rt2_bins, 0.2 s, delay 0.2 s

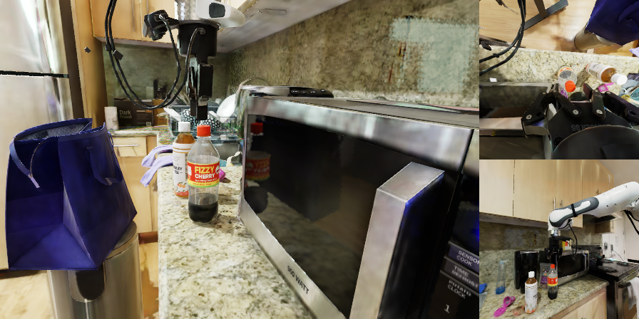R 665 -43 246, 0 0 -100, 42 91 0, 63. Camera 325 -487 307, 70 66 -27, 69 -72 4

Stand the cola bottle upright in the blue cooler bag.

0 131 127 125 128 128 128 72
